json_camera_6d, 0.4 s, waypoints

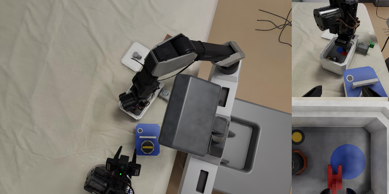R -4 13 999, 1 17 99, 56 -81 13, 18. L -67 200 796, 14 -56 82, 98 20 -3, 47. Camera 1062, 0 -18 -98
{"right": {"position": [-0.004, 0.013, 0.999], "rotation": [-0.825, -0.555, 0.102, 0.564, -0.815, 0.133], "gripper": 0.018}, "left": {"position": [-0.067, 0.200, 0.796], "rotation": [0.145, -0.808, -0.571, 0.980, 0.197, -0.030], "gripper": 0.047}}

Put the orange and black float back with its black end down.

{"right": {"position": [-0.014, 0.007, 0.928], "rotation": [-0.989, -0.146, 0.011, 0.145, -0.971, 0.187], "gripper": 0.026}, "left": {"position": [-0.067, 0.200, 0.796], "rotation": [0.145, -0.808, -0.571, 0.980, 0.197, -0.030], "gripper": 0.048}}
